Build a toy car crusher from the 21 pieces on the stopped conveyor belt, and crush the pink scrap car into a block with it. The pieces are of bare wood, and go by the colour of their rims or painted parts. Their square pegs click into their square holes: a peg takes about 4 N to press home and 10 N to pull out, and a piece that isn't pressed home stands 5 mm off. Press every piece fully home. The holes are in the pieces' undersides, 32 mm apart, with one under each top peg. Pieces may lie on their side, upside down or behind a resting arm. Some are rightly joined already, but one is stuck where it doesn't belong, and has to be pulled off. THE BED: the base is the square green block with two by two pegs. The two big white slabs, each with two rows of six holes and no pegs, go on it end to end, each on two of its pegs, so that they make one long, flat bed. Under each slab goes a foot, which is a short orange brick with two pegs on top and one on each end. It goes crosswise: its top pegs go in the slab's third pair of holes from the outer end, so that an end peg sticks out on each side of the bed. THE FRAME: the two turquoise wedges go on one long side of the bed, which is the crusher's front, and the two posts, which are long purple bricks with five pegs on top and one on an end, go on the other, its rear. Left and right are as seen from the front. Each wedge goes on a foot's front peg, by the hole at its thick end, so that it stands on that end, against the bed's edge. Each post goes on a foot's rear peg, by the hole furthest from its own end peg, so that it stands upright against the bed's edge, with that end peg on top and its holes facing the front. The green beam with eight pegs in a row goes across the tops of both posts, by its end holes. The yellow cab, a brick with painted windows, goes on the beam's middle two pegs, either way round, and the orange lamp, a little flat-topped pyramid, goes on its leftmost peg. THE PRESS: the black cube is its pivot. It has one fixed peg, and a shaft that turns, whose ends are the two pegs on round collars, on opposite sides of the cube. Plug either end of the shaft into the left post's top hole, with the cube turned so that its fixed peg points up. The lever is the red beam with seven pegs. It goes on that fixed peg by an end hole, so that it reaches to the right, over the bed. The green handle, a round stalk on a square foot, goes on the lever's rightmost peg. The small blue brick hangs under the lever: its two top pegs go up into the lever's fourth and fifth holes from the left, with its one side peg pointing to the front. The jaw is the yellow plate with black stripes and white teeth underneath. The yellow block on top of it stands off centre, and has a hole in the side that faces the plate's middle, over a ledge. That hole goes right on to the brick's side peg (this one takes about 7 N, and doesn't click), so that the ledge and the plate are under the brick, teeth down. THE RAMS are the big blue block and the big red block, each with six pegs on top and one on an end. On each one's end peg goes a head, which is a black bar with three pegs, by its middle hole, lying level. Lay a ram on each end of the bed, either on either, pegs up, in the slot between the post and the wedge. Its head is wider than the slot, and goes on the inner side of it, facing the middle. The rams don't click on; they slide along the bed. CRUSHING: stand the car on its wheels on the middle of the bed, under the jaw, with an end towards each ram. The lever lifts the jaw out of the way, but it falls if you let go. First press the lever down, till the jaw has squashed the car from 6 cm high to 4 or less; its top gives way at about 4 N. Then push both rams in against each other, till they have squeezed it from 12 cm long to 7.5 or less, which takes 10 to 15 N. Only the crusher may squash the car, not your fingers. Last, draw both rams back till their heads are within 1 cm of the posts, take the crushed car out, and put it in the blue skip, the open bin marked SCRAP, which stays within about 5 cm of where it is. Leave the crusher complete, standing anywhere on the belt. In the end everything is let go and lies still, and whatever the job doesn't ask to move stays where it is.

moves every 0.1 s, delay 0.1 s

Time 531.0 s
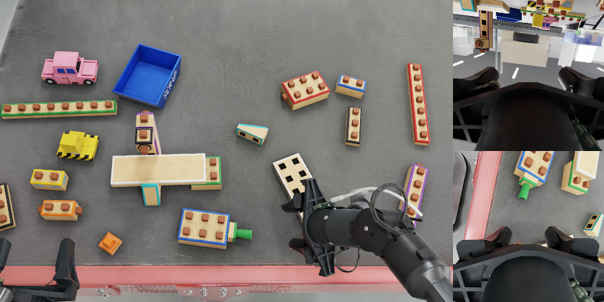C563 R534693313459586529485462591047 L427673301504506600401511503086

R472502491479511512500
R473503491479510511500
R480502488483506508500
R482503486484505507500
